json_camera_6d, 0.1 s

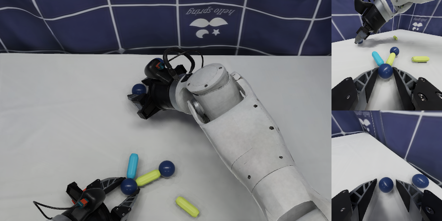R -58 -44 931, -62 -8 78, 58 -71 39, 47. L -78 159 822, 59 -35 73, 74 59 -32, 34. Camera 815, 0 -48 -88
{"right": {"position": [-0.058, -0.044, 0.931], "rotation": [-0.522, -0.697, -0.492, 0.581, -0.713, 0.392], "gripper": 0.047}, "left": {"position": [-0.078, 0.159, 0.822], "rotation": [0.313, -0.731, -0.606, 0.742, 0.587, -0.323], "gripper": 0.034}}

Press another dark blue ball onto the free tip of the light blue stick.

{"right": {"position": [-0.058, -0.044, 0.931], "rotation": [-0.525, -0.692, -0.495, 0.575, -0.717, 0.394], "gripper": 0.020}, "left": {"position": [-0.078, 0.159, 0.822], "rotation": [0.313, -0.731, -0.607, 0.743, 0.586, -0.323], "gripper": 0.020}}
